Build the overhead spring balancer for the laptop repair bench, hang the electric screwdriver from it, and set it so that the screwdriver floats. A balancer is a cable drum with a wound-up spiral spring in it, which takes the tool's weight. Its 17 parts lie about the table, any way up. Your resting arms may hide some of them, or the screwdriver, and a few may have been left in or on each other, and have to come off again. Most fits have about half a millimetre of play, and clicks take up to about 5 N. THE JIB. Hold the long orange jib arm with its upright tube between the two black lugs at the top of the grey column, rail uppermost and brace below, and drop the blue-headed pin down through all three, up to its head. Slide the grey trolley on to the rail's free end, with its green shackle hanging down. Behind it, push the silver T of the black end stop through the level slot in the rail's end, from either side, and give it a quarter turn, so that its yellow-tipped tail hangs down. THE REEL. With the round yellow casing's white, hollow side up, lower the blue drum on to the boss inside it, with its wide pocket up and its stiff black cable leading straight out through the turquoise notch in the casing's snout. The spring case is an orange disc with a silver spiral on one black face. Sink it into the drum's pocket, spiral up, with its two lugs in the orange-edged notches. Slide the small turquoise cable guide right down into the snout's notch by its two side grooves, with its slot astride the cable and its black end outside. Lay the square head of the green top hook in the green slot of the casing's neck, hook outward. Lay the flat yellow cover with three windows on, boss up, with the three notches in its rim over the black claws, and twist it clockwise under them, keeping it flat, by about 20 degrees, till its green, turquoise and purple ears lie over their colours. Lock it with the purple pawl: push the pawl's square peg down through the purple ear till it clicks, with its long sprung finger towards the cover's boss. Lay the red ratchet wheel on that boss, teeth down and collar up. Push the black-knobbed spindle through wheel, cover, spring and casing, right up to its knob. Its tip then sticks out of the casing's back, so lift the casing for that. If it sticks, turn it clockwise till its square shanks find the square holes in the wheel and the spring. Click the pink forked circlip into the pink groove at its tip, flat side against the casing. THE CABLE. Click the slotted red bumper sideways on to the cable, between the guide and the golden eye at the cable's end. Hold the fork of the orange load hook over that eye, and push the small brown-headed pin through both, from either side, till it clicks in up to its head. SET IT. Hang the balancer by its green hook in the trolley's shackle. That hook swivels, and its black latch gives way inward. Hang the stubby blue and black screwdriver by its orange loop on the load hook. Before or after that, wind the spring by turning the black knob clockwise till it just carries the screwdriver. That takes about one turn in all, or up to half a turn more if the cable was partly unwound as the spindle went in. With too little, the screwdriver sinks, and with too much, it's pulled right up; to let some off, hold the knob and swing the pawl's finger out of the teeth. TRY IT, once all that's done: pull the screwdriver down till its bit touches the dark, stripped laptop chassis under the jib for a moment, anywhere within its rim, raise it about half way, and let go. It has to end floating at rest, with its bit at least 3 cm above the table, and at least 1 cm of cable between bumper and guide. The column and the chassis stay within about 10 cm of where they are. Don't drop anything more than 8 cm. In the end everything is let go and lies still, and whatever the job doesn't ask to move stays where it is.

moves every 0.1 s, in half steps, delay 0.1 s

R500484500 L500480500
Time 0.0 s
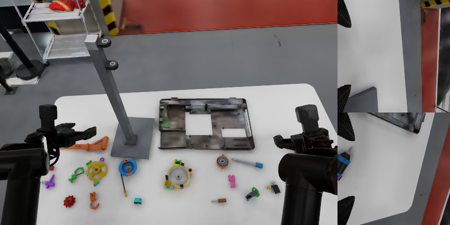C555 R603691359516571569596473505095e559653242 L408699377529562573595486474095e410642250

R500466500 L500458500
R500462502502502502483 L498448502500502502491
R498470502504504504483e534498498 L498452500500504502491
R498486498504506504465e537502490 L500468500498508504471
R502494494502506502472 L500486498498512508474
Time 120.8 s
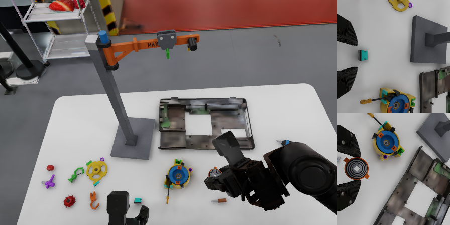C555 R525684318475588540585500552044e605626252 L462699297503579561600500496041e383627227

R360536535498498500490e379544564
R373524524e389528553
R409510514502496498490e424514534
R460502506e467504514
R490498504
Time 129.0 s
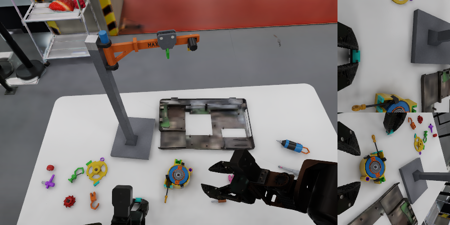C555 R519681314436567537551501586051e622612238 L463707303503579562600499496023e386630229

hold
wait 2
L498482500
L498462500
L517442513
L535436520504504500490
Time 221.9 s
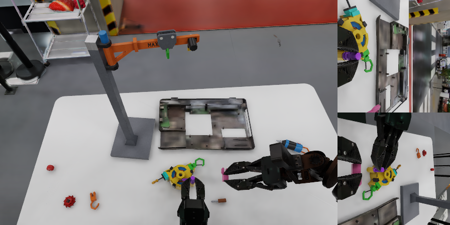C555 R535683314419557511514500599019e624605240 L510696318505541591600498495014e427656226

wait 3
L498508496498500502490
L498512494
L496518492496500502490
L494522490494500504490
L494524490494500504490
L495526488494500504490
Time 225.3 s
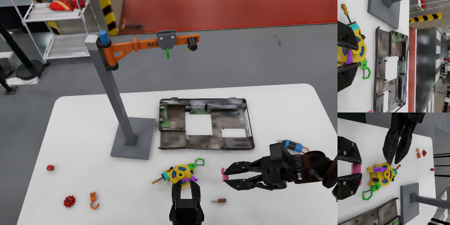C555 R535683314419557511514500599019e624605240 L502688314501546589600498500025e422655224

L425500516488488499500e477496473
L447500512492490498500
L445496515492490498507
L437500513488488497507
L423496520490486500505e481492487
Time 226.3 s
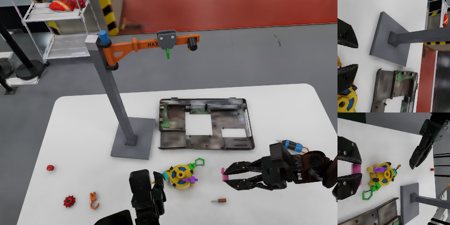C555 R535683314419557511514500599019e624605240 L471689320487562577598497518031e411652220

R480502501500502498490 L445496515494492500506e496498490
R460502504498506496490 L435498515490490498506e496500490
R446498501498506496490 L425498518490486498505
R462496500 L445496515494490500500
R452496500500506498490 L445498513492492500500
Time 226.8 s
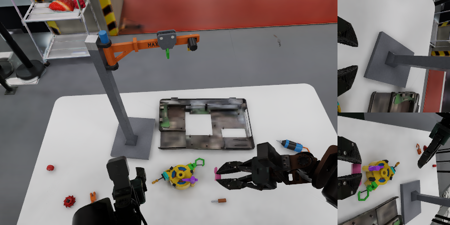C555 R528684315421560514518501598019e622606242 L456689324482569570596498526036e408650219

R440502505498510496490 L435498517490490498500
R420496500496508496490 L421496522492488500500e484490507
R446496501498506496490 L445496515496492500500e494496502
R444492501500504498490 L445502509496500500500
R438498505498510496490 L438510505494506500500
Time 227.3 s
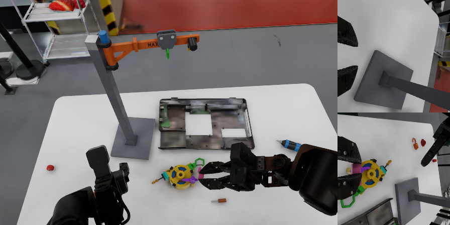C555 R515685316425564519526502597019e618610248 L442689327479574564595499531036e404647220

R420494502498510496490 L418508508494504502500
R444494501 L444506505
R444494501500504498490 L442506503496506500500
R440500505498510496490 L438512501496512498500
R420494500498508498490 L416510504496510502500
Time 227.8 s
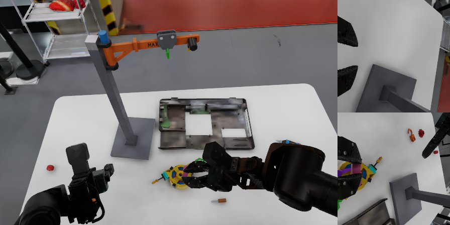C555 R500686317430567525534501594019e611615255 L428692328485577562597499524036e393640219

R444496501498506498490 L442508499496506502500
R446498503498506498490 L442506501498506502500
R441502509498510496490 L438512501496510500500
R424500504498510496490 L418512502496510502500
R446500503498506498490 L440506503498506502500
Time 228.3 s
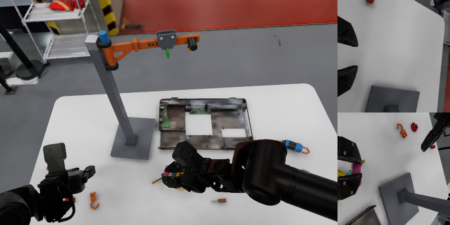C555 R485686319435571529542502591019e599622264 L413694328491579561599500515036e383629216

R448504506498506498490 L440506501496506502500
R445516517498512494490 L436510501496512500500
R427514511498510496490 L416510504496510502500
R450510506498506498490 L442508501496506502500
R452514508498508498490 L444506503498506502500
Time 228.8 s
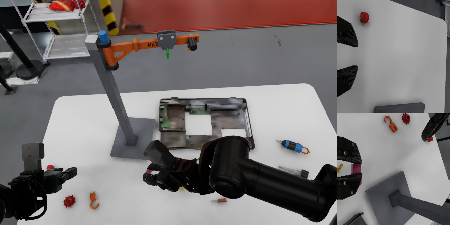C555 R471688322440573533549501587018e582627270 L397697328497581558600500506036e377618216

R445522517498512496490 L438510503496510500500
R429524511496510496490 L418510504496510502500
R454518508496506498490 L442506503498508502500
R460524506498506498490 L446506503498506502500
R463534510498508496490 L446510501496510500500
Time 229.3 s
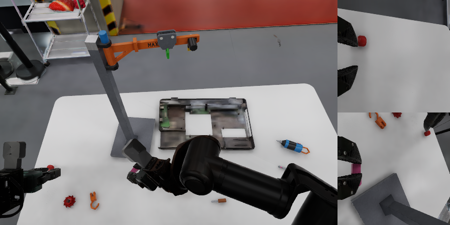C555 R458693326446575537557500582019e567631272 L383699329502583556600500497036e373611218

R462532502498506498490 L444506505498508502500
R480532503 L470500505
R494536500e492498502 L492498504
R500536496e498496504 L500498504
R504528500
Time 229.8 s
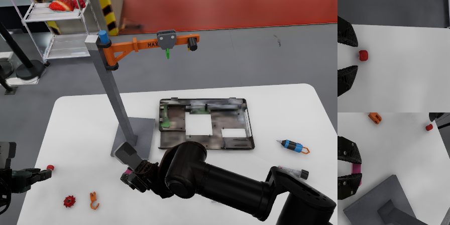C555 R452701326448576539560500580019e560632272 L375701329504584554600500493036e372609220

R506520502
R502518502 L498498502
R502518498
R502518496
R500512498
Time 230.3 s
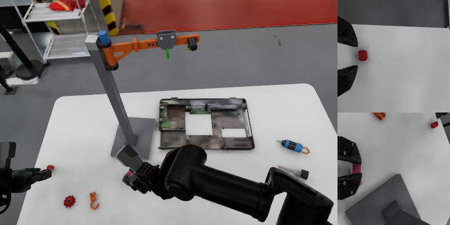C555 R452705327448576539560500580019e559632272 L375701329504584554600500493036e372609220

R500512498
R500510498
R502510498e500494506
R502506498e500492506
R504502502
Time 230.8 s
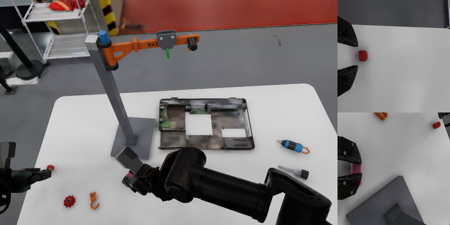C555 R452707326448576538559500581019e559632272 L375701329504584554600500493036e372609220

R504502504
R504502502
hold
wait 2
R500500500500500498515 L502512510500498500500
R500500500500500498515 L503524520500496500500
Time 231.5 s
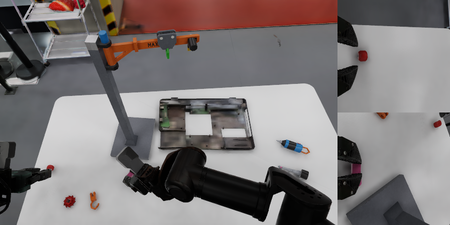C555 R453708327448576539560500580019e559632272 L375701329504584554600500493036e373609220

R498494500500500500513 L509532524500494498500
R500492500500500500506 L509530526
R504472500 L507522520
R508454500 L505514514
R530450499496508498506 L504506506500498500463
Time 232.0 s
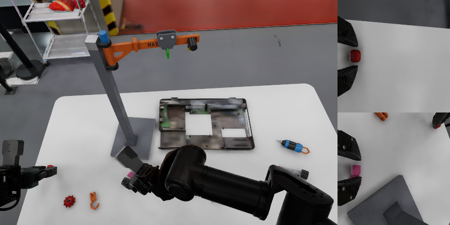C555 R453704326449577538559500580032e560631273 L375708334502584555600500496036e376617224

R554460495494512496506 L504504502500498500463
R544476496496508496500e534490504 L506500502500500500472
R548488492494510496500e536492502 L504500502500502500477
R562488491494512494500 L504500500500502500477
R574488493494514494500 L504500500500500500477
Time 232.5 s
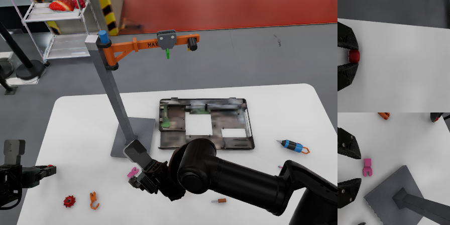C555 R464697324455580539566501575038e568629273 L375708335502584555600500496023e377618225

R544494494496508498500
R544494492494508496500
R561490487492512494500
R572488491494516494500
R546494492496510496500
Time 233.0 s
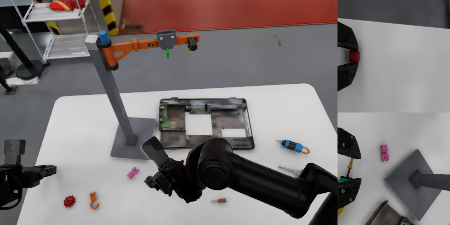C555 R480694322463584539574501567038e577629271 L376708335502584555600500496024e377618225

R545494490496508496500
R555490489494512496500
R559492491494512496500
R546494492496508496500
R526498495
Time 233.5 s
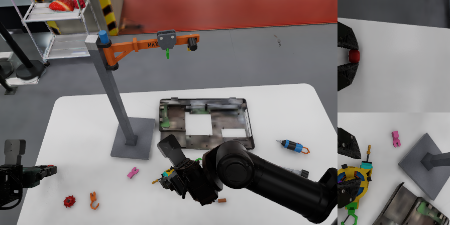C555 R492692320470587539580501560038e585629268 L376708335502584555600500496024e377618225

R520498497498504498500
R522496495498506498500
R524496497498506498500
R520498495
R518498497498502498500
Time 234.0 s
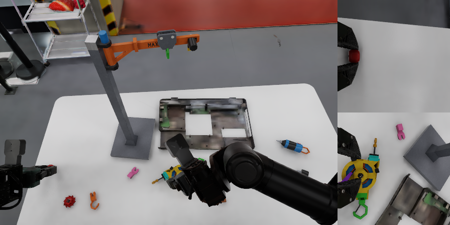C555 R498691319473588538583500556038e588628266 L376708335502584555600500496024e377618225

R516498497498504498500
R514498499
R514498497500502498500
R512498497
R504498498
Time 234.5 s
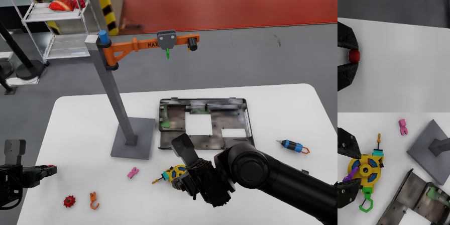C555 R502690318476589538584500554038e590628265 L376708335502584555600500496024e377618225

hold
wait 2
R498510504498502500500 L500480500
R494522510 L500460500
R491532514 L504444502500504500490
R489536514 L516442501500506500490
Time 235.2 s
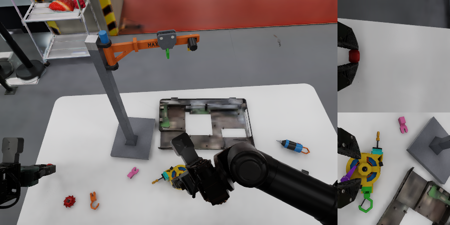C555 R502693320476589538585500553038e589628265 L377704334503584554600500496024e376615225

R491530512 L542460498500512502490
R494522508 L562478495498518502490
R496518506 L566490491496518500490
R496514504 L564490495498518502490
R496510502 L568490495500520502490
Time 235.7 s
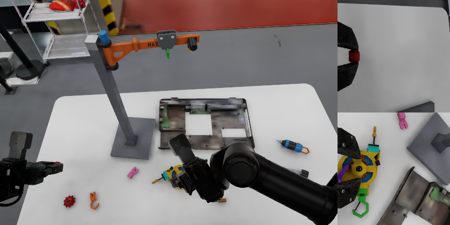C555 R500699322476589538585500553038e587629266 L390697333509585551599500483024e374612225

R498508502 L570492493500520500490
R498506502 L546494496500512500490
R498504500500502500463 L546494498500512500490
R498502500500502500463 L560492497500518502490
R498502498500500500472 L574492495500522500490
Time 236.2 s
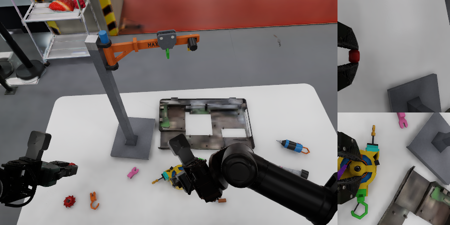C555 R500700323476589538585500553028e586630266 L405696330515586549595500469024e375612226

R498502498500500500474 L548492498500514500490
R498502498500500500474 L546492498500512500490
R498502498500500500474 L558492497500516500490
L574492495500520500490
L548494500502514500490
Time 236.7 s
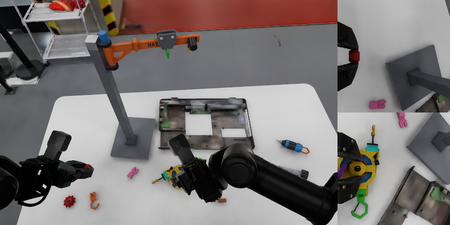C555 R500700323477589538585500552028e586630266 L420695328523587545589500455024e376615230

L548492500502514500490
L558492497502516500490
L576490496502520498490
L546494496500512500490
L546494498500512500490
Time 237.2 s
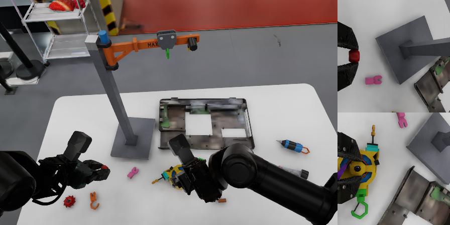C555 R500700323476589538585500552028e586630266 L435694327529586541582499443024e379619234

L560492497502518500490
L576490496502522498490
L548494498502512498490
L546494498502512500490
L558494495502518500490
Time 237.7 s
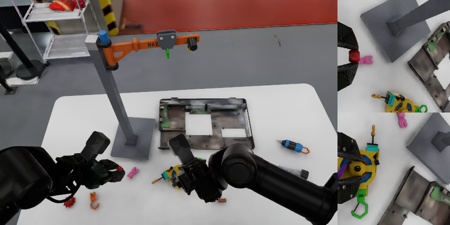C555 R500700323476589538585500552028e586630266 L449693325535586537574499433024e383622239

L576490496502520498490
L546494498502512498490
R500504498 L548492498502514498490
R500506498 L558494497504516500490
R500508498 L576490494504520498490
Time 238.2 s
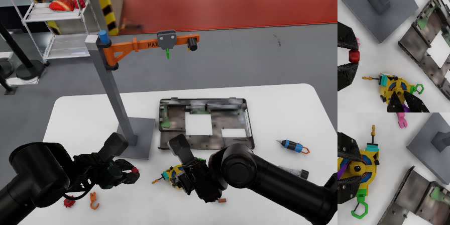C555 R500700323476589539585500552028e586630266 L464692323541585533564499423024e387624245

R500508498 L548494496502514498490
R502508496 L540500500502512498490
R502508496 L544508500502512500490
R504508496 L546510496502512500490
R504508496 L536506498502510498490e511496519
